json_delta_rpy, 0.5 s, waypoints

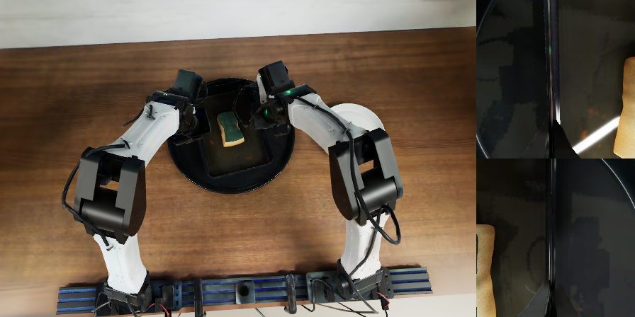R 443 -70 61, 33 22 -92, 20 -97 -16, 3. L 407 106 60, 20 -13 -97, 20 -97 17, 3. Camera -4 13 929, 36 -2 -93, -5 -100 0

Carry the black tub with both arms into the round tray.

{"right": {"position": {"x": -3.1, "y": -1.2, "z": -15.1}, "rotation": {"roll": 1.5, "pitch": 0.4, "yaw": -0.5}, "grip": 0.00}, "left": {"position": {"x": 2.4, "y": -1.2, "z": -13.3}, "rotation": {"roll": -0.6, "pitch": -0.3, "yaw": -1.0}, "grip": 0.00}}
